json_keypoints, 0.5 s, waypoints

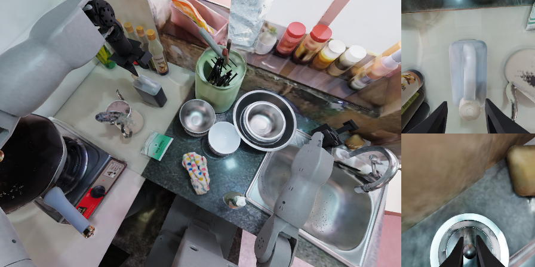R 737 -352 26, 54 -49 -68, -66 -75 2, 13. L 608 495 224, -1 -17 -99, -99 11 -1, 39. Camera 321 110 741, 26 12 -96, 39 -92 -1
{"right": {"points": [672.2, -293.1, 108.2, 748.0, -339.6, 25.9, 726.5, -364.1, 26.4]}, "left": {"points": [609.3, 515.1, 342.2, 578.2, 498.0, 223.8, 637.2, 491.6, 224.1]}}

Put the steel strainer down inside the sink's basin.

{"right": {"points": [655.4, -277.9, 151.6, 729.4, -325.6, 68.9, 711.8, -345.9, 69.2]}, "left": {"points": [610.5, 514.9, 342.4, 578.0, 498.1, 224.3, 637.6, 491.7, 224.0]}}
